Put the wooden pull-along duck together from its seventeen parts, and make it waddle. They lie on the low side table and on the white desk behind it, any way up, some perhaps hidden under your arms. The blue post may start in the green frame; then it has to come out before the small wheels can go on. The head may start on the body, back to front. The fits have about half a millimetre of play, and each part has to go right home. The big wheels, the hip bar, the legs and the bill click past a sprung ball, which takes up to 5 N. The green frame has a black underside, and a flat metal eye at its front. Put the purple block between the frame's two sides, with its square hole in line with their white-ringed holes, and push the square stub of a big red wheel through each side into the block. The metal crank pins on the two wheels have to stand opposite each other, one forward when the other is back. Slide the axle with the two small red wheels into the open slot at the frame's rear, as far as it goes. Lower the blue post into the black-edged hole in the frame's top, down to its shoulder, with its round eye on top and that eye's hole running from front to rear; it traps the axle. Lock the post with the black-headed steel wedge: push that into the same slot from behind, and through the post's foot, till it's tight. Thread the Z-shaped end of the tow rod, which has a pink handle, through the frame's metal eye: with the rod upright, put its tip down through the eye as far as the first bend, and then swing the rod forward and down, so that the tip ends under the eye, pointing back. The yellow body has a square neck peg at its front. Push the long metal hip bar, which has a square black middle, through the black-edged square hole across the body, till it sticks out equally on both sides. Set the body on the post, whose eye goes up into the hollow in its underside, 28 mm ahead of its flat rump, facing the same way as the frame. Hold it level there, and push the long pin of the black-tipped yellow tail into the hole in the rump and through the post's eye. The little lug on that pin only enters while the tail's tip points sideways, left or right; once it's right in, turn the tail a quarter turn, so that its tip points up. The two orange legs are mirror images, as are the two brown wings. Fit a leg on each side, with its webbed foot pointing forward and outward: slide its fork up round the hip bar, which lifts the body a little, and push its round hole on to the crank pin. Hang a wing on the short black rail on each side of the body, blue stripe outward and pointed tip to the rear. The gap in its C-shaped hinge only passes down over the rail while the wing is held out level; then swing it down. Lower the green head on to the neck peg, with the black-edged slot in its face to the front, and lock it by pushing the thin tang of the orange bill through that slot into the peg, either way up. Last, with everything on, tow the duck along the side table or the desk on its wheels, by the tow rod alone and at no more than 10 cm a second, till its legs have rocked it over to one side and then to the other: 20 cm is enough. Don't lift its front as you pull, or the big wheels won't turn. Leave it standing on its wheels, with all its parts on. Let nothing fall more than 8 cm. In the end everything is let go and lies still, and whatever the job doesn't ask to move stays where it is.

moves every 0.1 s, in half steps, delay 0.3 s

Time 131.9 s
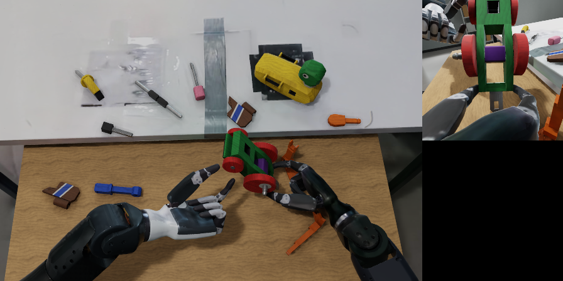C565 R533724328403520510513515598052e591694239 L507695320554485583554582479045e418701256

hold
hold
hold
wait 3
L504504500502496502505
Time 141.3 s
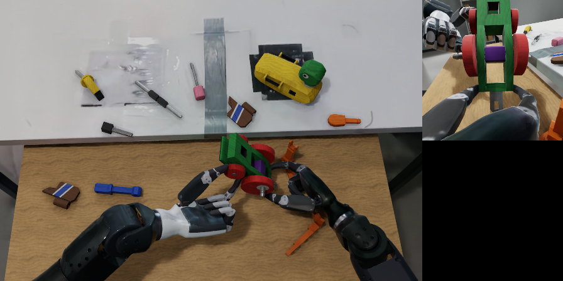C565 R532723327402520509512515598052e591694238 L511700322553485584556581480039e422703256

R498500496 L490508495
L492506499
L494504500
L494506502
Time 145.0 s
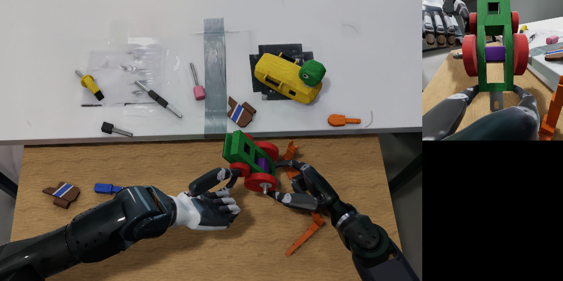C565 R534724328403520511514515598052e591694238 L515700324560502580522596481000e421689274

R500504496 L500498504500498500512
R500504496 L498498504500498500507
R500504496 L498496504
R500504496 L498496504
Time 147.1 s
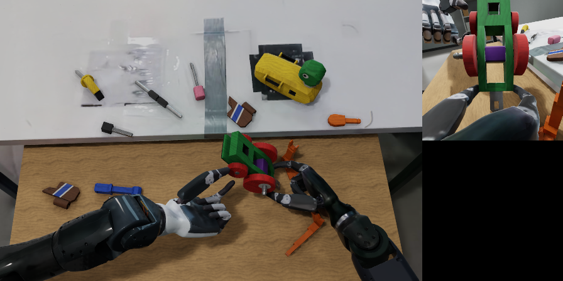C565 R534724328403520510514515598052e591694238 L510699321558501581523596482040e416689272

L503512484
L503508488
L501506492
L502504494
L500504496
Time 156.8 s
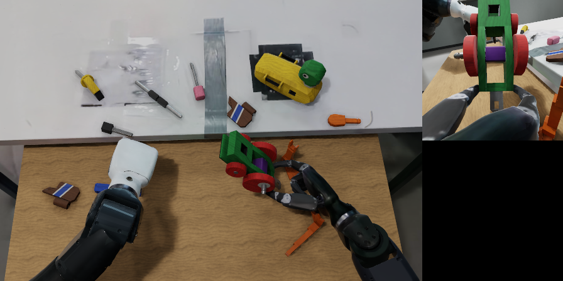C565 R534724328403520511514515598052e591694239 L465722333507598519528480594037e424703257

L477514490493482515500e545514486
L479512492495484514500e551516482
L491514485493484511500
L493514483491484511500
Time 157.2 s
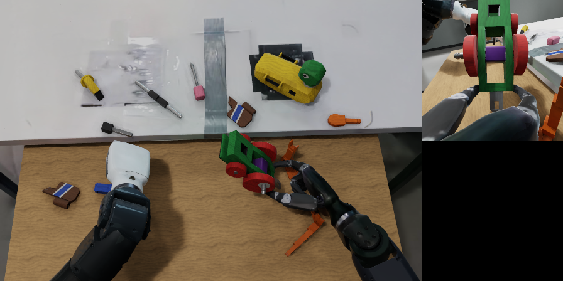C565 R534724328403520511514515598052e591694239 L459724333492598516517486597037e432705256

L493510488493486511500e551508486
L495506492497488510500e555510484
L505510486495484508500
L507514481491482513500
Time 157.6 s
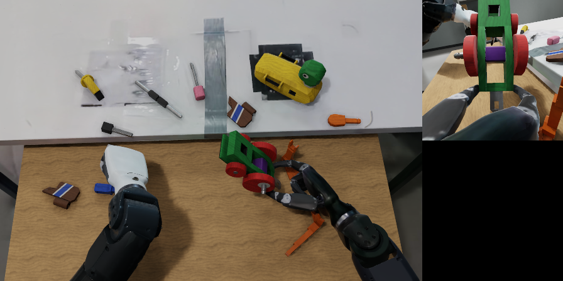C565 R534724328403520511514515598052e591694239 L455726331481597511507490599037e440707253

L509512481491482513500
L513510487492490505500
L511508491
L504504496
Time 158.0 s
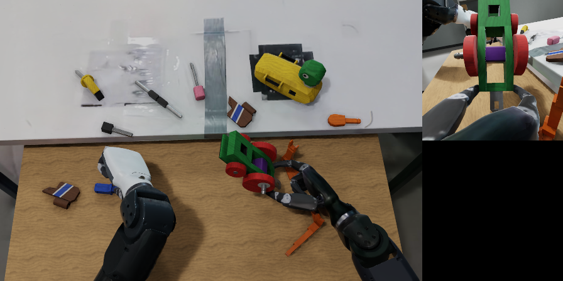C565 R534724328403520511514515598052e591694239 L453726329470595507496491600037e450708251

hold
L498502498
hold
hold
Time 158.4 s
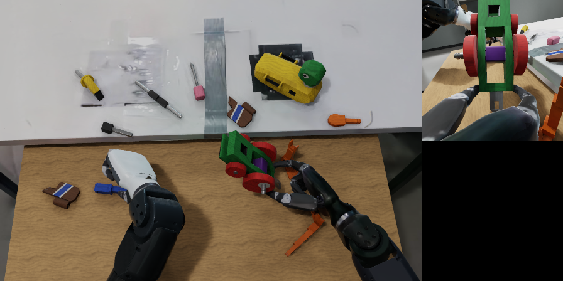C565 R534724328403520511514515598052e591694239 L454727328469595504494493600037e455708250

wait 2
L494516500
L490528501500498500500
L488532499e522506478
L490528497500496500500e532504475
L498528494
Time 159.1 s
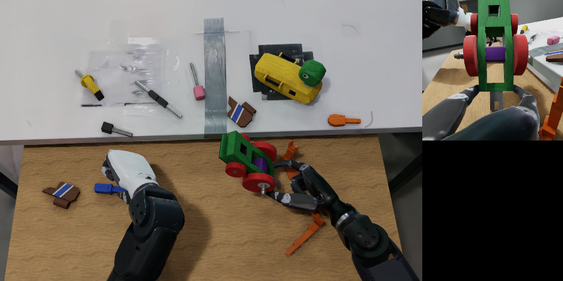C565 R534724328403520511514515598052e591694239 L454728328468595503494494600037e456708250

L504524496
L498518498
L498510500e519500490
L496512500e521500490
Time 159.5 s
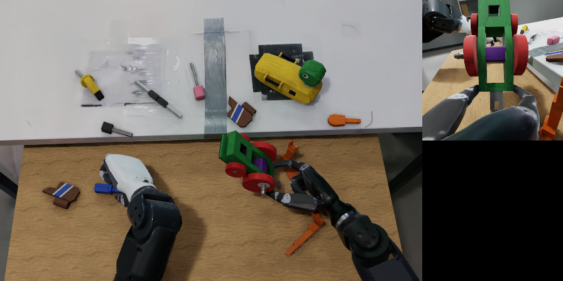C565 R534724328403520511514515598052e591694239 L452733328468595503492494600037e459709247

L500516498
L500514498
L498506498
hold
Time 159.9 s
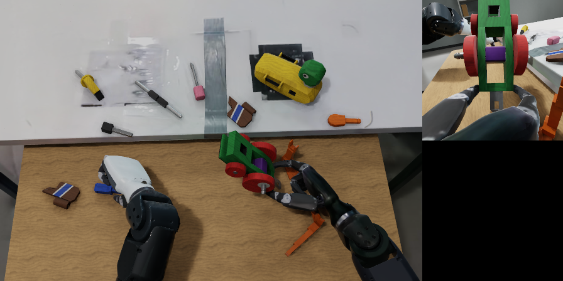C565 R534724328403520511514515598052e591694239 L451735328468595503491494599037e461709245

L500500502500498498466
L500500502500498498466
L502500502502500500491
L500500500500500500493
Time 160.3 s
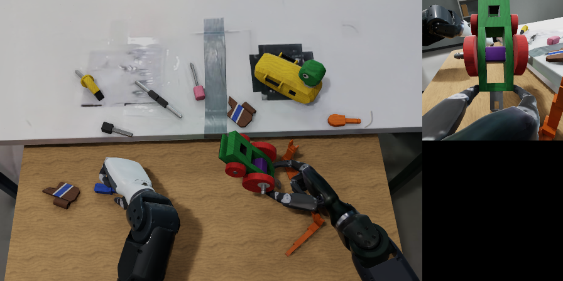C565 R534724328403520511514515598052e591694239 L451737328468595502491495599024e461709245

L502502500500500500493
L500500502500500500493
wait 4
L504476502500500498493
L506450504500502496493
L525448516501510484493
L542458529502516474493
L548474528498518472493
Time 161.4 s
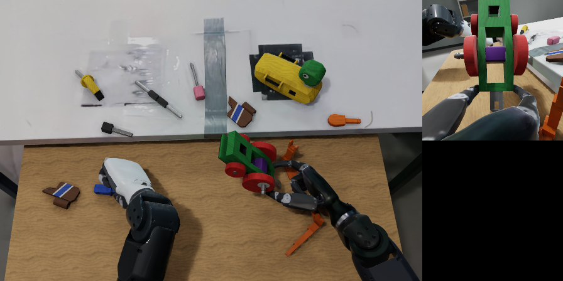C565 R534724328403520511514515598052e591694239 L451736327468595500491497600011e461709246

L550480524496520470493e514488523
L552482518496520468493e510488521
L555484514496518468493
L553486508492518471493
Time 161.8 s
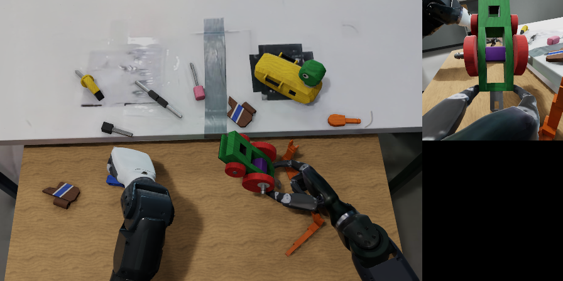C565 R534724328403520511514515598052e591694239 L459731330485599500502501600011e462707249

L552486502490518469493
L550482498490516469493e476492528
L548480496490516471493e466494529
L534480493488516475493
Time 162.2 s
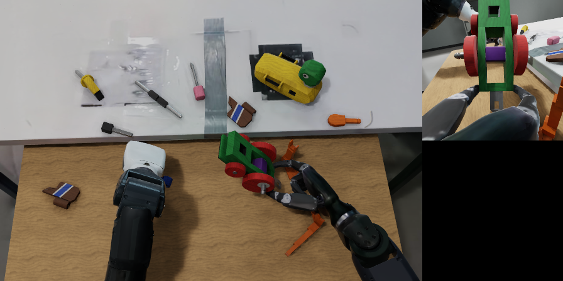C565 R534724328403520511514515598052e591694239 L470730332508600494516505599011e463706253

L527480492486514473493
L533476485484514471493
L519476483482512479493e362474559
L487480489485512489493
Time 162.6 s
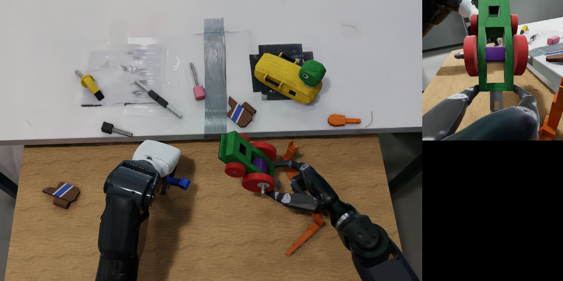C565 R534724328403520511514515598052e591694239 L482727329530594482530508595011e458704257

L501474486484510479493
L516470479482510475493
L516468475480510475493
L510468475478508476493
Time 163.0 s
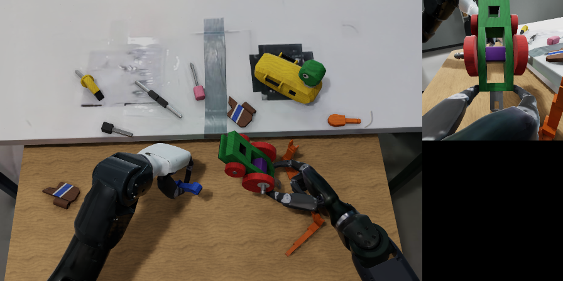C565 R534724328403520511514515598052e591694239 L489723324545583466542514590011e441701265

L506466477478508476493
L504464476478506476493
L502462476478506476493
L498462478476506476493
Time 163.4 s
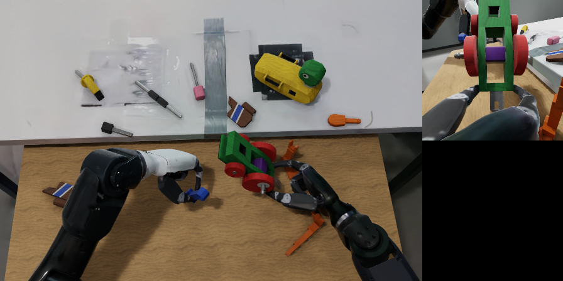C565 R534724328403520511514515598052e591694239 L494717318557565450552518583011e435698267

L496460480476504476493
L493468483476502478493
L491474483474504476493e472490502
R512488497502498500490 L491488491483502487493e470488504
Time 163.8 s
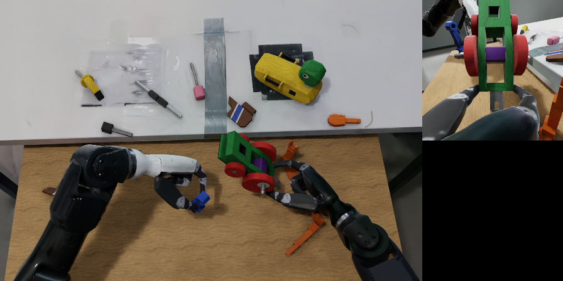C565 R534724328403520511514515598052e591694239 L496710312564544437560522577011e431697269

R520476494502496498490 L490502503
R526470496 L494498504
R524476496502496498490 L498496502
R518482497 L500496502e469480510
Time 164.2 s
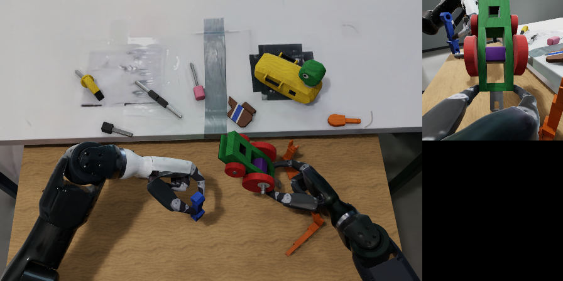C565 R534723328403520510513515598052e592693238 L495706308567526431565525572011e427695269

R514484497502498498490 L500496502e461476513
R512484497 L490502503
R510486497500498498490 L494498504
R510488497 L502498498
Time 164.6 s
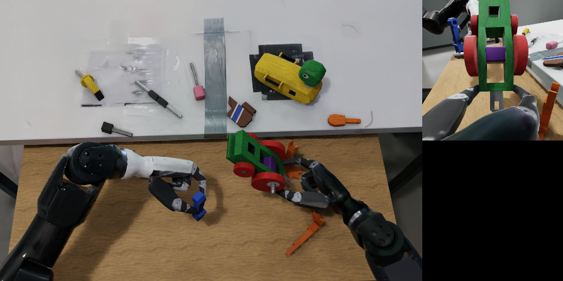C565 R538719327403521509511513598052e596691238 L496706308567525431565524572011e424694270

R510488497 L504500498e469476510
R506492500 Le469476510
R504496500 L492504503
R500498498
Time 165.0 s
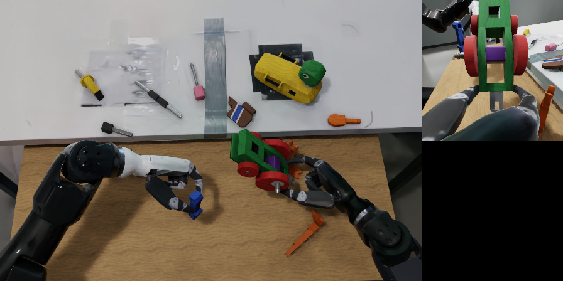C565 R540716327403522508511513599052e598689237 L495706309568526431565524572011e422692271

hold
L504500498
hold
hold
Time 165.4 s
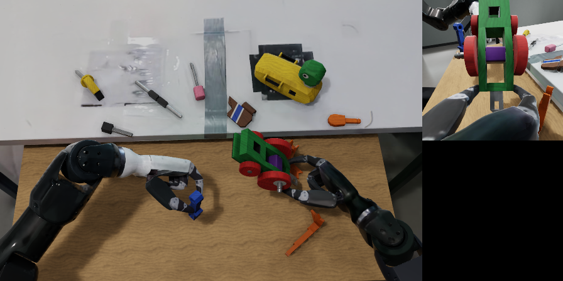C565 R541716326403522508511513599052e599689237 L495706309567527431564525572011e419690272

R522478494502496496490
R541458491504492494490
R556446494505492492490
R558442496507492489490 Le481482508
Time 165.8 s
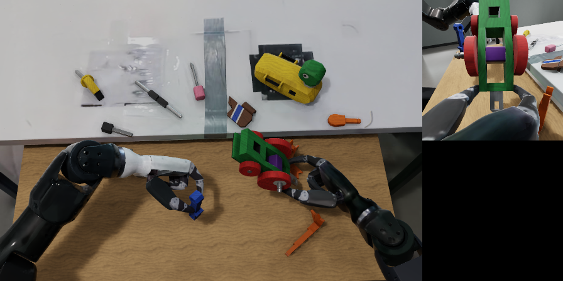C565 R541715326403522507510513599052e600688237 L495706309568526431564525572011e418689273

R554440492507488487490 Le477478510
R552440492507486487490 L494502502
R554440494511482481490 L498498502
R556438494514478479490
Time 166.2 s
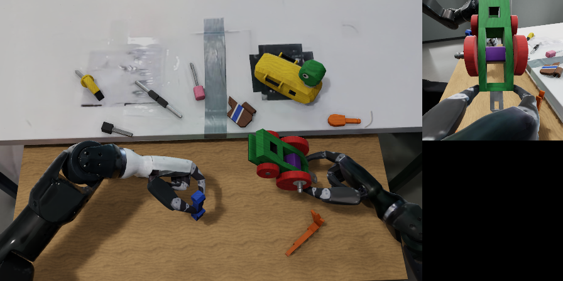C565 R550706324404527501504510599052e607681236 L496706309568525431565525572011e417688273

R542454499511486483490 Le485484507
R534464503511486481490 Le483482507
R528470496510478477490 L496502502
R516472499512474477490
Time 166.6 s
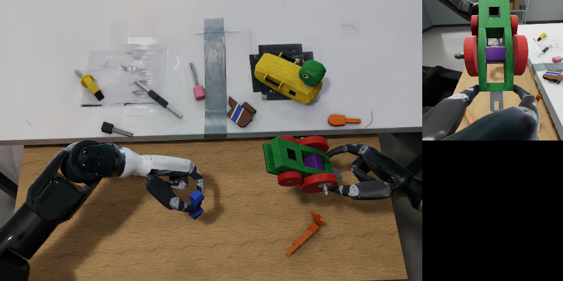C565 R558695321407537491492505600052e615670238 L495706309568526431564525572011e416687274

R512478505514476475490
R494494506514474477490
R481504508512474477490 Le486486505
R463518511512474479490 Le486486505
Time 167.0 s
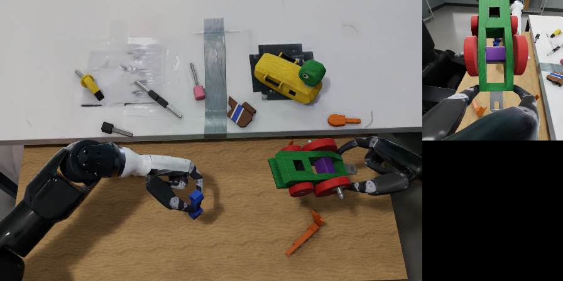C565 R562690320416550480476500597052e618663241 L495706309568526431564525573011e414685275

R451526512512472479490 L496502502
R439538511511474481490
R435542513511478483490
R441538511509482487490
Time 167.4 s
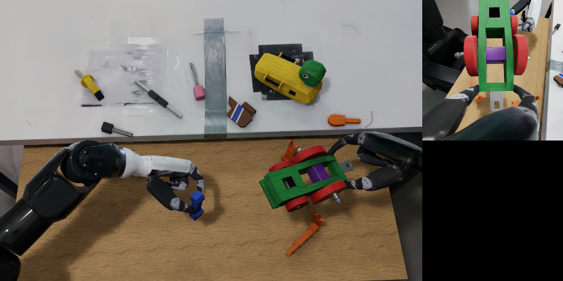C565 R559692321430566471459497591052e616661248 L495706309568526431564525572011e413683276

R443538512507484489490
R441544515507486489490e455532536
R437546513505486492490e450534534 Le490488505
R433546509504488496490 Le488486505
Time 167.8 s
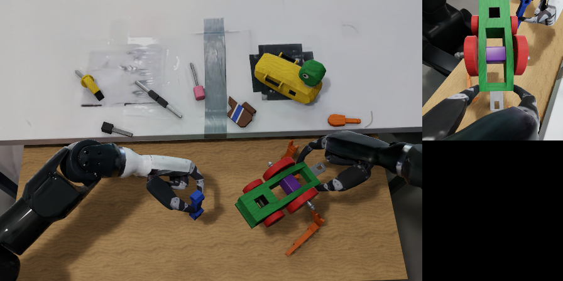C565 R549700322444575466446498584052e610664256 L495706309568526431564525572011e413683276

R435548509504488494490
R437550511504490494490
R437550511504492496490
R437550511504492496490
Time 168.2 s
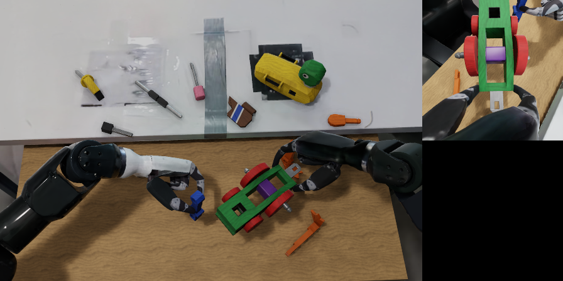C565 R538709324453581464439499579052e602669262 L495706309567526431564525572011e412682276

R438550509502492496490
R440546509502494496490
R447540510504494498490 Le490488505
R453532510 L504498496e490486507
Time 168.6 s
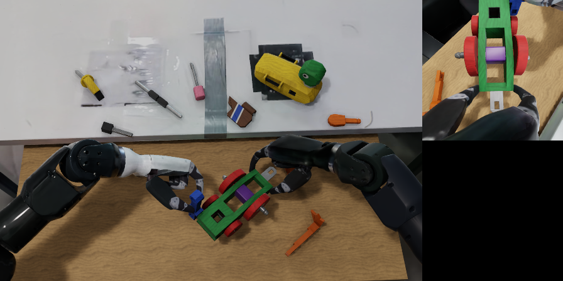C565 R528719326459584463434501575052e593673267 L495706309568526431564525573011e411681277

R461526509502496500490
R470522504e475496518
R478516504502498498490e485492515
R490516503
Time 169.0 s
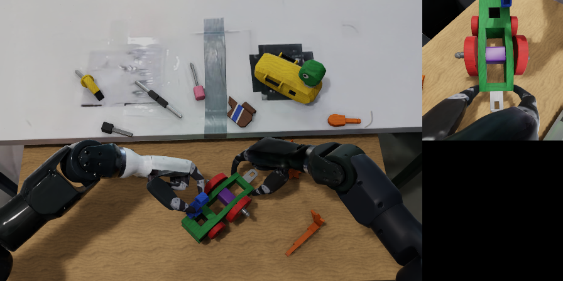C565 R520726327462585463432501573052e585676270 L495706309568526431564525572011e411680277

R496516502
R498520500
R500514498 Le490486505
R498516498 Le490484507
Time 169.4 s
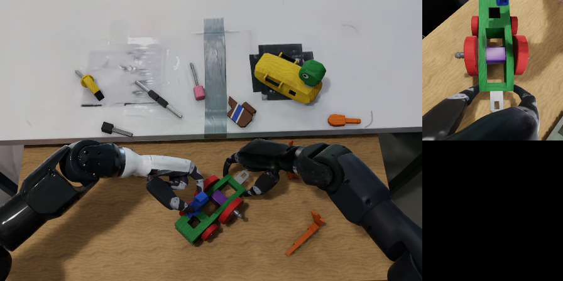C565 R517729328463586463430501572052e583675272 L495706309568526431564525573011e410679277

R498518498 L496500502
R496518498e494496506
R498514496e498494506
R500506500
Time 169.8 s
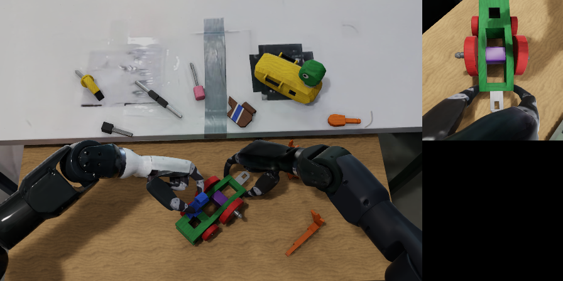C565 R517731328463586464431501572052e582676272 L495706309568526431564525573011e409678278

hold
hold
hold
hold
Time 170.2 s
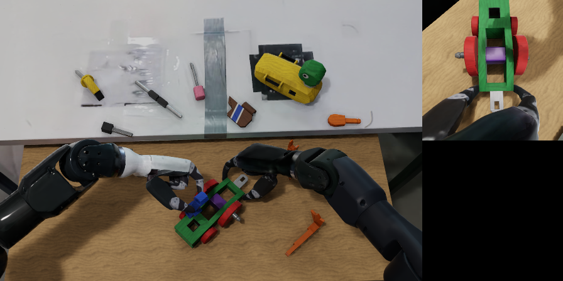C565 R516733327464586463430501572052e581675273 L495706309568526431564525572011e409678278

hold
hold
R500504504496500504490 L500510498
R501508508493500509490 L500518498
